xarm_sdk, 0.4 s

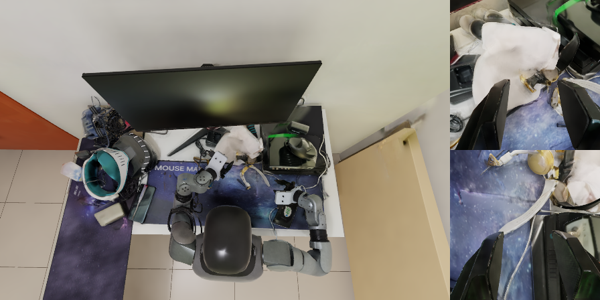R 238 -194 99, 43 58 -69, 85 -2 52, 39. L 319 18 179, 68 -53 -50, -59 -81 5, 41. Camera 76 24 1013, 32 1 -95, 6 -100 1
right.set_servo_cartesian([238.1, -194.2, 98.9, 142.9, -30.4, 109.6])
right.set_gripper_position(409)
left.set_servo_cartesian([319.1, 17.8, 178.8, 174.6, -59.8, -31.6])
left.set_gripper_position(428)

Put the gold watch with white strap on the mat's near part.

right.set_servo_cartesian([238.1, -194.1, 99.0, 142.9, -30.4, 109.6])
right.set_gripper_position(414)
left.set_servo_cartesian([302.4, -47.0, 113.9, 178.7, -43.2, -30.0])
left.set_gripper_position(433)
